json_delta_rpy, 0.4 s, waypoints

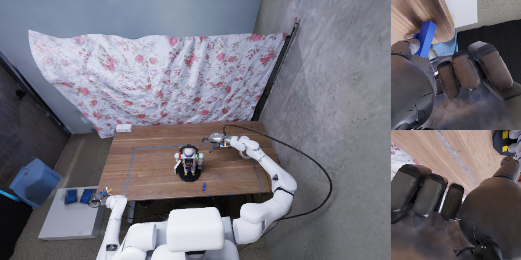R 609 -130 235, 6 34 -94, -90 -39 -20, 85, tips -56 -108 237, -60 -208 243, -20 -140 138, -1 -142 133, 16 -149 128. L 365 661 40, 36 13 -92, -35 94 0, 10, tips -79 152 210, -80 176 215, -43 152 124, -25 150 119, -8 162 111. Camera -118 13 1284, 65 -4 -76, -6 -100 1

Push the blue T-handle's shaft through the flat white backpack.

{"right": {"position": {"x": 0.0, "y": -0.1, "z": -0.2}, "grip": 0.91, "thumb": {"thumb_x": 0.2, "thumb_y": -0.8, "thumb_z": 0.2}, "index": {"index_x": 0.3, "index_y": 0.7, "index_z": 0.1}}, "left": {"position": {"x": 0.0, "y": 1.6, "z": 2.1}, "rotation": {"roll": 0.2, "pitch": 0.0, "yaw": -0.2}, "grip": 0.00, "thumb": {"thumb_x": -0.2, "thumb_y": -0.3, "thumb_z": 0.1}, "middle": {"middle_x": 0.1, "middle_y": -0.1, "middle_z": 0.2}}}
